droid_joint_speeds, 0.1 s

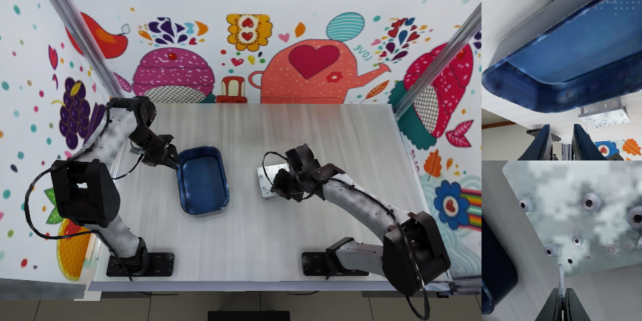R joints 29 75 42 -34 -19 54, 221 -118 88, 17 46 -87, -33 -81 -49, 6. L joints -4 102 84 -83 30 -69, 279 197 153, -20 -48 -85, 93 -38 0, 16. Camera -90 0 901, 46 -1 -89, 0 -100 1

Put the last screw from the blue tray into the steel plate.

[0.02, 0.07, 0.02, 0.02, 0.07, -0.02, 1.00, 0.00, 0.00, 0.00, 0.00, 0.00, 0.00, 0.83]
